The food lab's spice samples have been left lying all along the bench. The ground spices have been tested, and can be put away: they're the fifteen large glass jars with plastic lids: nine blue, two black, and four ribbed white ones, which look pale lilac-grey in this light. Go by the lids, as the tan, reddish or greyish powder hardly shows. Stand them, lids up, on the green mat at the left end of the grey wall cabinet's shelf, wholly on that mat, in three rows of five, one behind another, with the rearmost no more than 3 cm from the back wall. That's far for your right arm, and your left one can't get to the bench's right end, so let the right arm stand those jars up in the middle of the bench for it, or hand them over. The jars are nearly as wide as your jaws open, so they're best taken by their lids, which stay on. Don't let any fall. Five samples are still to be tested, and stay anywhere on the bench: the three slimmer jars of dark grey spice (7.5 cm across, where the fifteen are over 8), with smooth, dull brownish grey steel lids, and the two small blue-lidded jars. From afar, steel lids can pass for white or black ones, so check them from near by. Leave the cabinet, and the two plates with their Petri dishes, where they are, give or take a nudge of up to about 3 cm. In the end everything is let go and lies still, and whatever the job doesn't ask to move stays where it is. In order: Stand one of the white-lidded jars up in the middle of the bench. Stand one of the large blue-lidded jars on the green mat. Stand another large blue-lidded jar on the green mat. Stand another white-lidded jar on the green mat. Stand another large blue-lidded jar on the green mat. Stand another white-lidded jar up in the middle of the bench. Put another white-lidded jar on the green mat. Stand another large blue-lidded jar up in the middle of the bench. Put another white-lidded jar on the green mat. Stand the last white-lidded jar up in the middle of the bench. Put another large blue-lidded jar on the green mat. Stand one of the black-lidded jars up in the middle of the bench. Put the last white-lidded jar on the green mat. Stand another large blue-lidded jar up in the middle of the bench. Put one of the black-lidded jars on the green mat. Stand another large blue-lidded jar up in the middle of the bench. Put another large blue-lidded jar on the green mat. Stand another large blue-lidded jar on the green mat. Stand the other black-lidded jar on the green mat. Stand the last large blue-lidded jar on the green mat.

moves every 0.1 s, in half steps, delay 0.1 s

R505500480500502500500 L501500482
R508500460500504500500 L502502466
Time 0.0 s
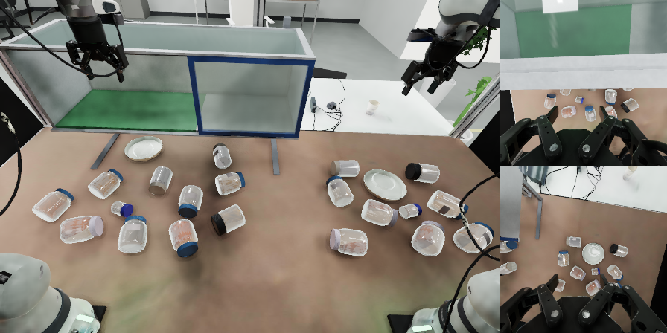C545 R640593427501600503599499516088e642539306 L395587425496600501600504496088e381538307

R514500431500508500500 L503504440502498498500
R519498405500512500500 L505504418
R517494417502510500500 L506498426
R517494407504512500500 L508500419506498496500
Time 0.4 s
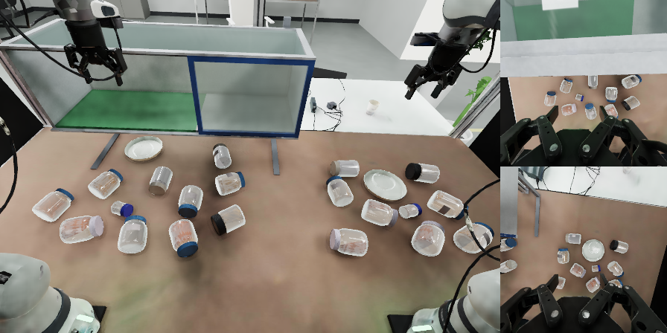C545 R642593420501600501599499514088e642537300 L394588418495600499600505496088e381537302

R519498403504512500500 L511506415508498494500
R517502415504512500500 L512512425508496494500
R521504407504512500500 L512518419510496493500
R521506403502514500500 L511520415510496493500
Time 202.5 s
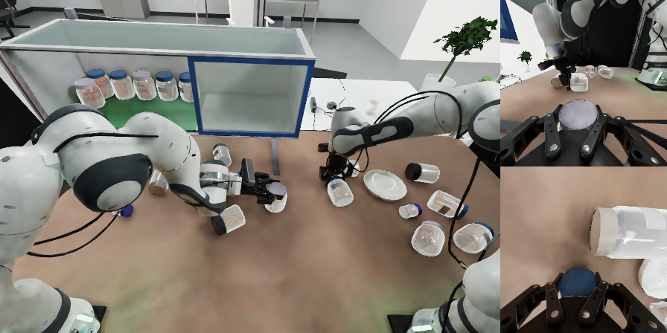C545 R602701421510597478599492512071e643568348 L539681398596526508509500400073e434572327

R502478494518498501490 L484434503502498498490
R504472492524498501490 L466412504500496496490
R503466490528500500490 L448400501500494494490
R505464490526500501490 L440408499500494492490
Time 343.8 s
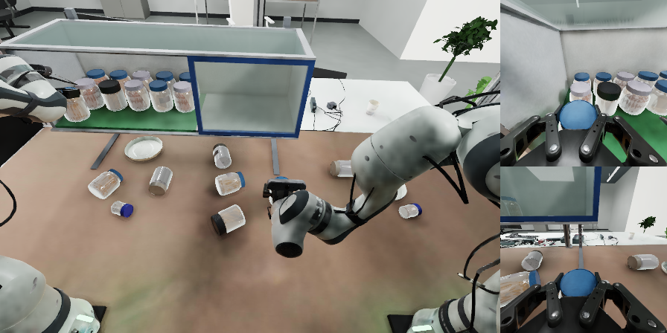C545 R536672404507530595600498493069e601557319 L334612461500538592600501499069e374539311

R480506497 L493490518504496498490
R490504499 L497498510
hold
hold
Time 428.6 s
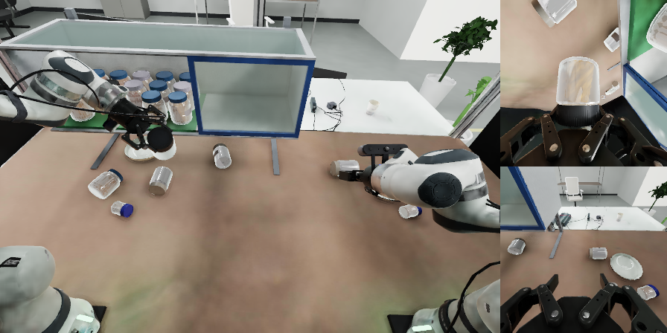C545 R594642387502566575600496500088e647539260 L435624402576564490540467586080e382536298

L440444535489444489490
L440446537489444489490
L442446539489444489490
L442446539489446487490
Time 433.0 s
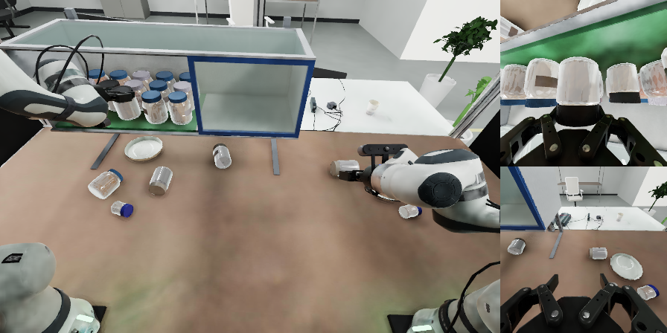C545 R594642387502566575600496500088e647539260 L385615462528536589405500530080e379538308

hold
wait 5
L500502508
L499504518498500500490
L499514522
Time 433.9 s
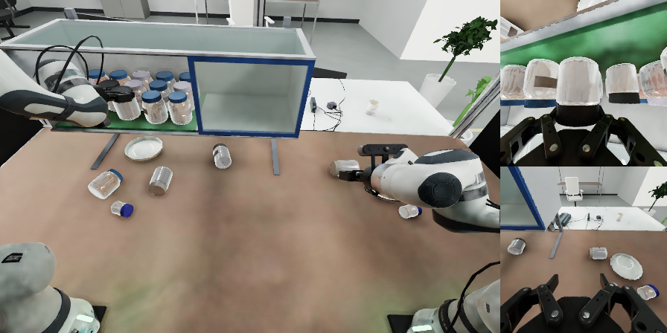C545 R594642387502566575600496500088e647539260 L385614463528535589405500530080e379538309

L499522522
L499524518
L499526512
L498524508
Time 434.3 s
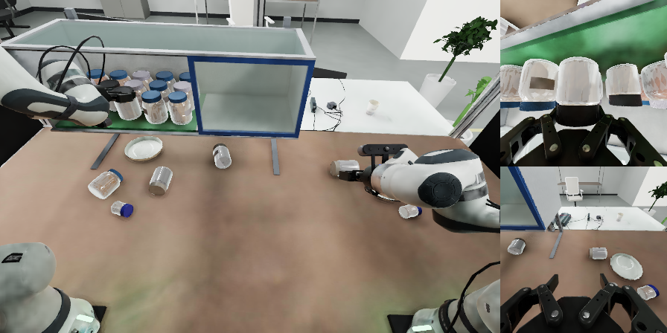C545 R594642387502566575600496500088e647539260 L385617465528536589405500530080e378539311

L498522506
L500518504
L500516504
L500518504
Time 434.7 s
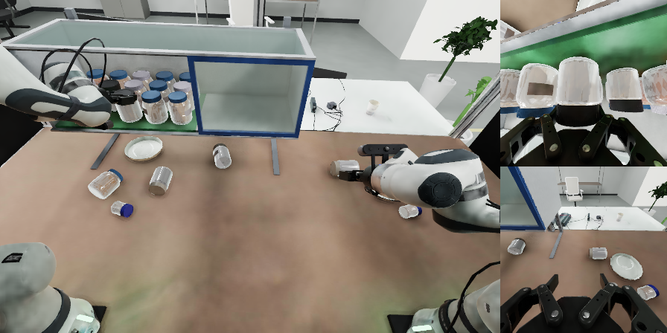C545 R594642387502566575600496500088e647539260 L385619465528537589405500530080e377539313

L500514504
L500510504
L500506504
L500502504
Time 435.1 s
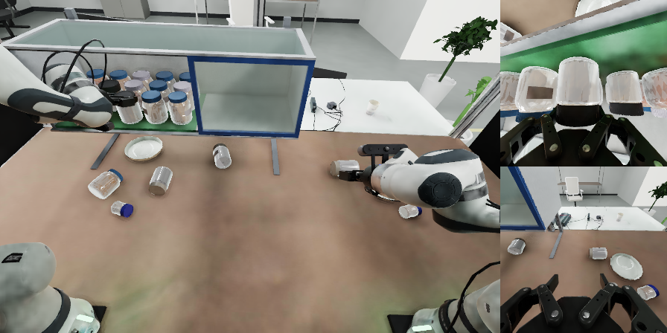C545 R594642387502566575600496500088e647539260 L385621465528537589405500530080e377539313

hold
hold
L500502502500500500514
L500500500500500500508
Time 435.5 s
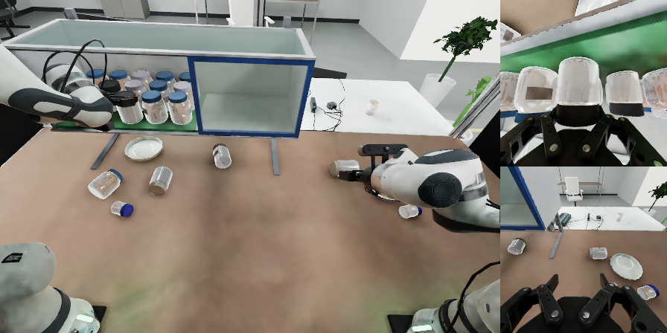C545 R594642387502566575600496500088e647539260 L385621466528537589405500530080e377540314

L500500500500500500508
hold
L502510496
L502514492
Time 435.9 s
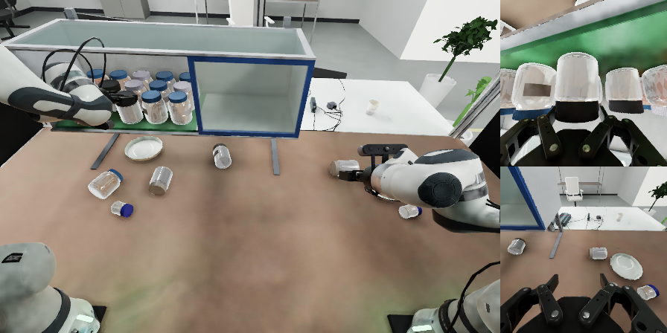C545 R594642387502566575600496500088e647539260 L385619467528536589404500530087e377540314

L504514492
L504514492
L504512492
L502508494
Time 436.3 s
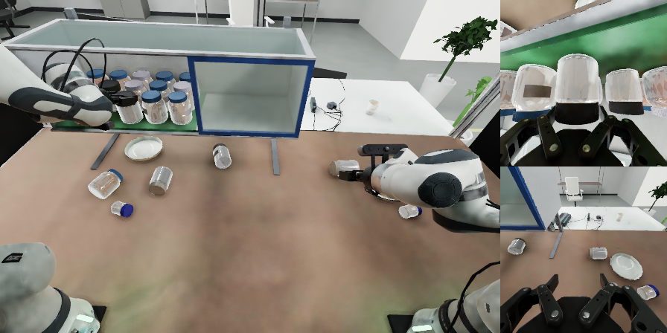C545 R594642387502566575600496500088e647539260 L385621466528536589405500530087e377540314

L500504496
L497498488
L493492478
L488484459
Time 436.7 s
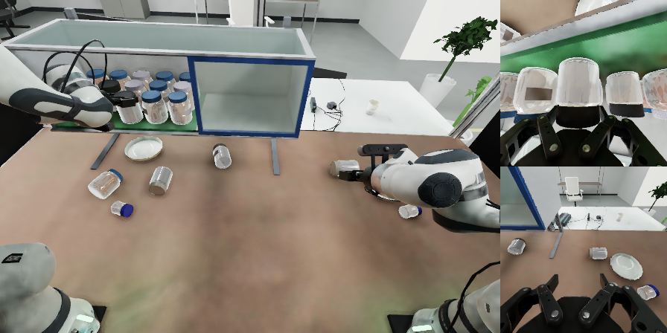C545 R594642387502566575600496500088e647539260 L385622466528537589404500530087e377539313

L483474439
L479462417
L479454401
L478464397496504498500
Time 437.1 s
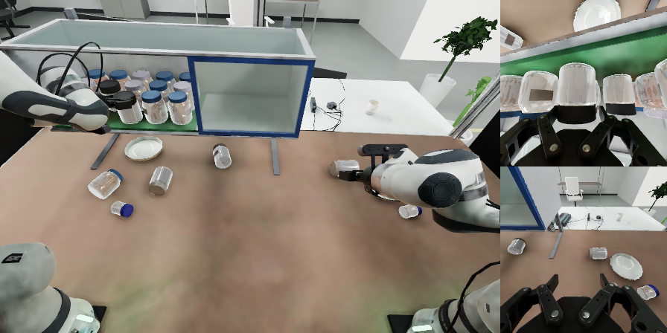C545 R594642387502566575600496500088e647539260 L381620459526537589404499528087e378538308

L480478399492504498500
L481506401484506501500
L481530405478506503500
L486532423480506501500
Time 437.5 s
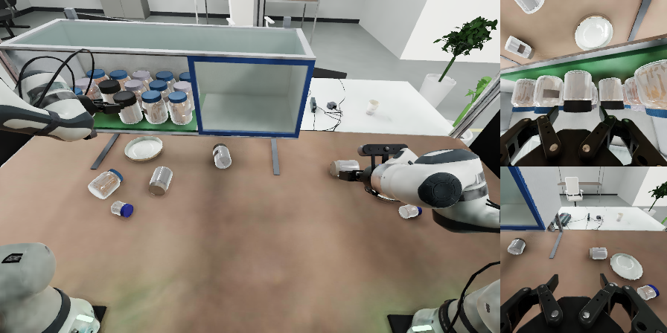C545 R594642387502566575600496500088e647539260 L377622445526545586404500530087e381536297

L486544431478506503500
L486552435474506503500
L484562435470506504500
L487542451478504503500
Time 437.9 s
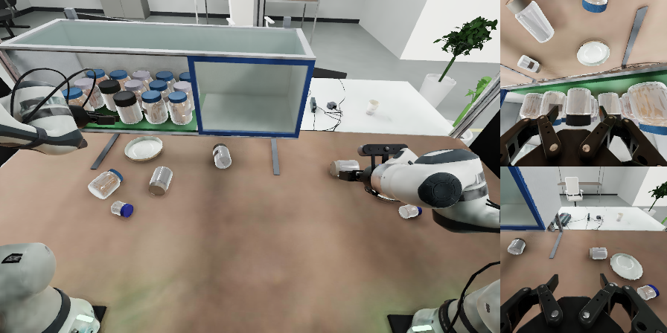C545 R594642387502566575600496500088e647539260 L374630438527554579405501532087e381536294

L488546459478504505500
L486556467474504507500
L482572467468504508500
L483560479474502505500
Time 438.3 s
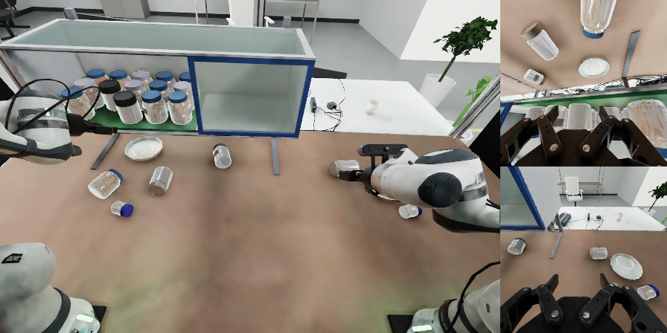C545 R594642387502566575600496500088e647539260 L372639433528564572406502535087e381536295

L479572489474502507500
L476582495472502510500
L472594500467502512500
L470600504465502514500
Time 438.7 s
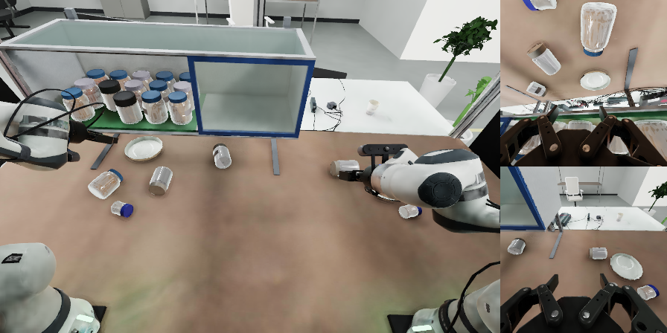C545 R594642387502566575600496500088e647539260 L370650429528574562407504537087e379536301

L467598512467502514500
L467596518469500516500
L471566522479500511500
L473564524479498513500
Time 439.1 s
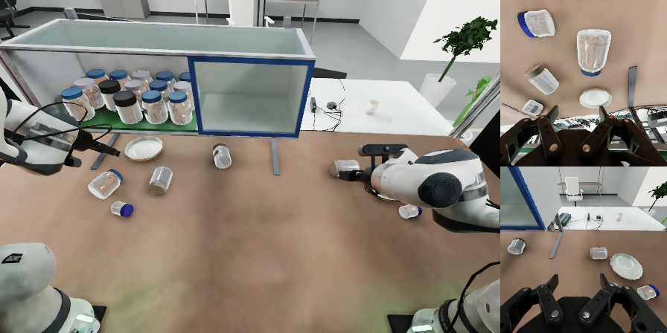C545 R594642387502566575600496500088e647539260 L368665428524585548408504539087e376539310

L473560522479500515500
L475558519479498515500
L479554519479498517500
L483546519481498519500
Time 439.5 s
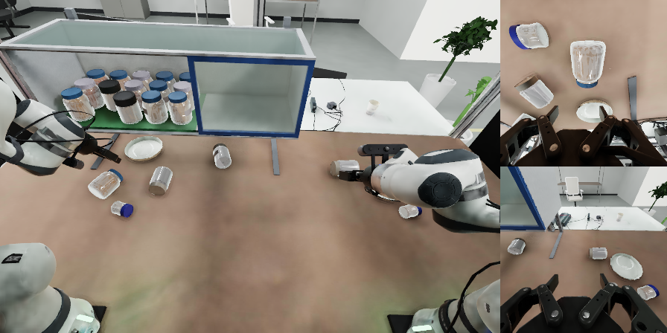C545 R594642387502566575600496500088e647539260 L364675428517592535408502540087e373541318

L489532521485498517500
L491524517483496519500
L491518511479496521500
L492512506479496521500
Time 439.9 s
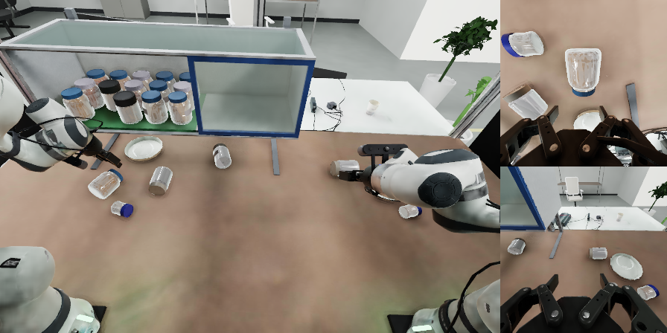C545 R594642387502566575600496500088e647539260 L363679428509596527408497540087e374543322

L494506502475496523500
L494502498471496526500
L492498500477496521500
L492496502481496519500
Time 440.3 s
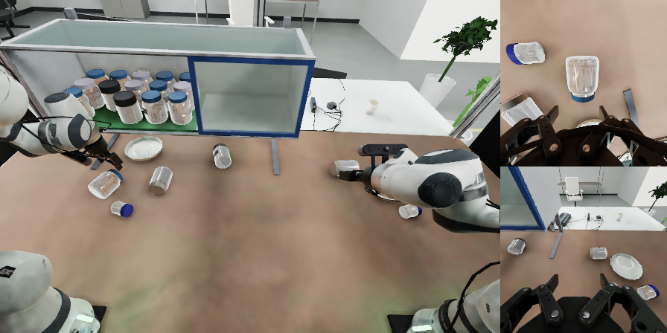C545 R594642387502566575600496500088e647539260 L363680426499599514409493541087e375544324

L488496501481496521500
L488498503485494517500
L488496509493496512500
L489498513496496508500
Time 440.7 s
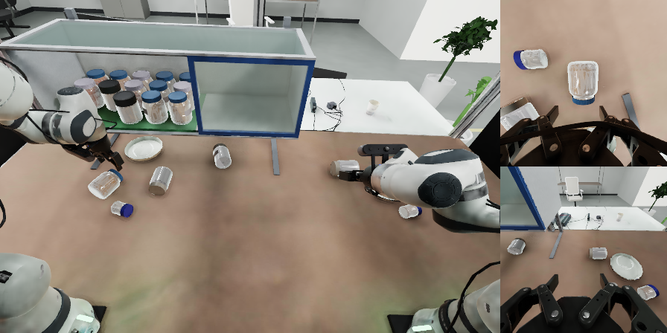C545 R594642387502566575600496500088e647539260 L363680425493600507409491541087e377544325

L486498509498496508500
L488498509498496508500
L490498509498496508500
L494498508498498506500
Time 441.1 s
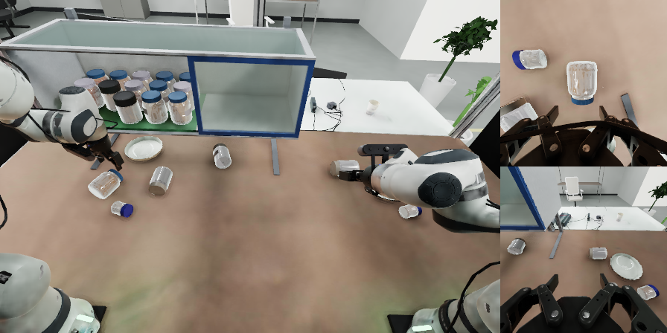C545 R594642387502566575600496500088e647539260 L362680425491599507409489540087e377545326

L496498508
L498500504
hold
hold
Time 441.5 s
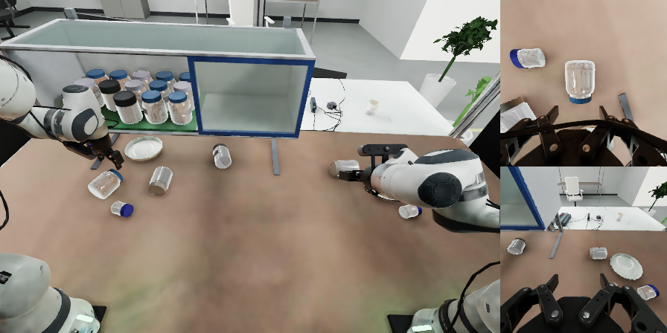C545 R594642387502566575600496500088e647539260 L361680426490599506409488540087e377545327

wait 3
L498524500
L496548502
L494570504
L492578508
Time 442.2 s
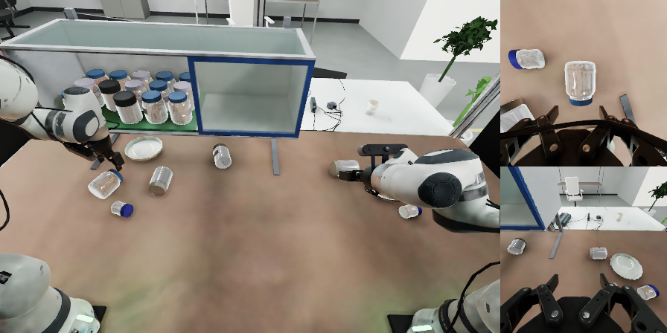C545 R594642387502566575600496500088e647539260 L361684425489599505409488540087e377547329

L491572513
L491560515e518530543
L489546515506498498500e522526535
L493534516506498498500
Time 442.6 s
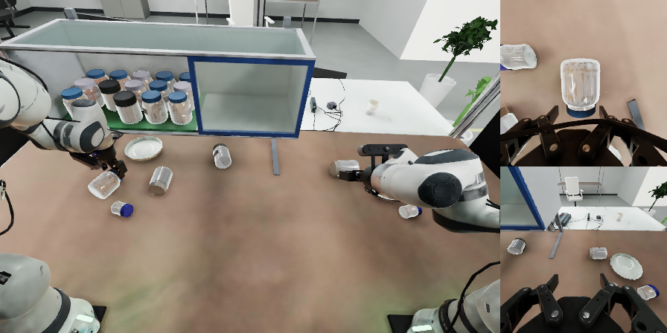C545 R594642387502566575600496500088e647539260 L360694425488599504409488539087e378550335

L499528514506500496500
L501518512506502496500
L499516512506502496500
L499516510506502496500e519512513
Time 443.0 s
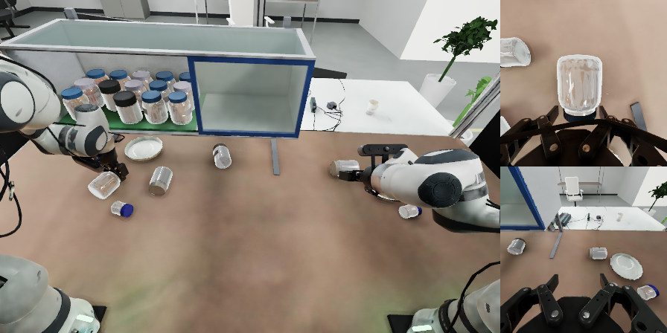C545 R594642387502566575600496500088e647539260 L360697426488599504409487539087e381553338

L499518510504502496500e521514515
L499516510
L499516512
L499514512506502498500
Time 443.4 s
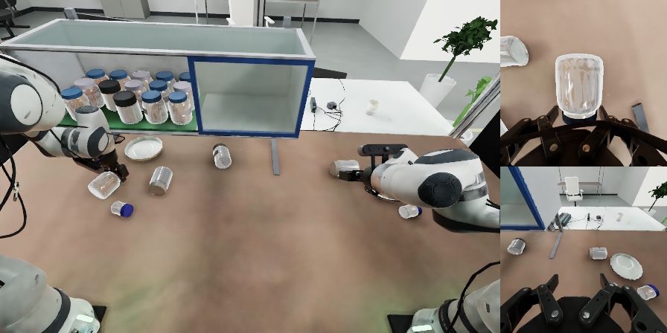C545 R594642387502566575600496500088e647539260 L360699426488599504409488539087e382554339

L497512510506502496500
L496508508506502496500
L496506506506502496500e514506505
L496504508506502496500e514504503
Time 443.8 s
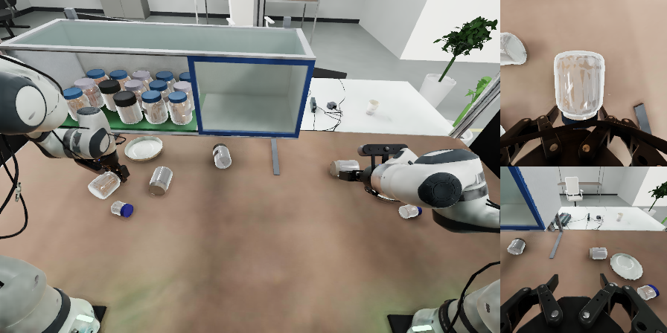C545 R594642387502566575600496500088e647539260 L360700426489599504409488539087e383555340

L496504508506502498500
L498504504
L500504500
hold
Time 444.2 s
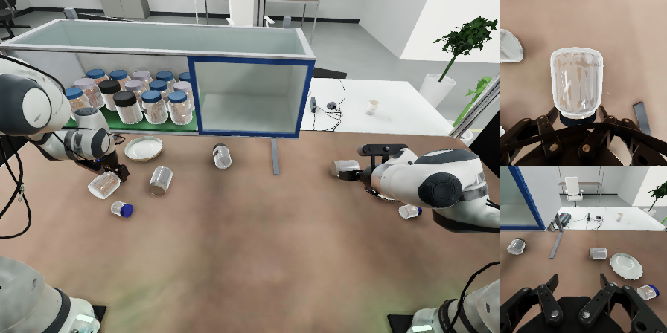C545 R594642387502566575600496500088e647539260 L359701428490599506409488539087e384555341

hold
L500498496
L502498496
L502498496
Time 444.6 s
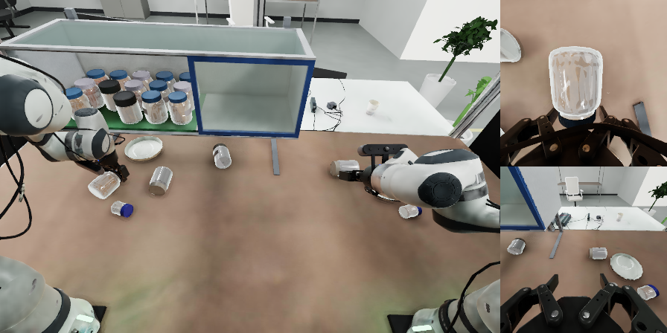C545 R594642387502566575600496500088e647539260 L359701427490599507409488539087e385555341

L502498496
L502498496
L502498496
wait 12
L500500500498500500474
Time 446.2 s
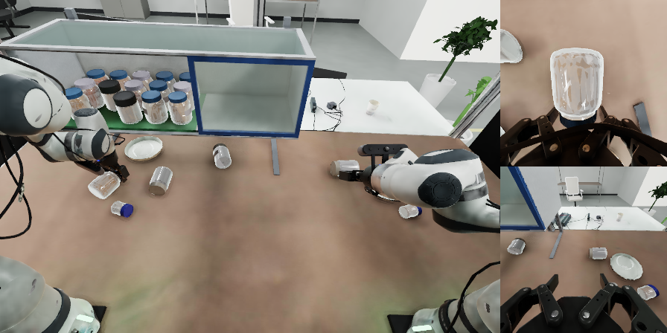C545 R594642387502566575600496500088e647539260 L359700427490599507409488539087e385555341

L500500500498500500474
L500502500498500500475
L500502500498500500491
L500502500498500500492
